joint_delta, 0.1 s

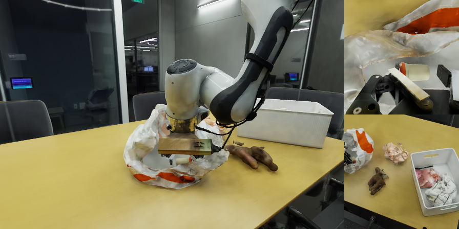R joints 12 29 17 -124 -63 148 116, 507 261 32, 31 -20 -93, 54 84 0, 66. Camera 18 554 351, 86 -44 -26, -46 -89 0

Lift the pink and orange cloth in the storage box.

R495468517483530487480499
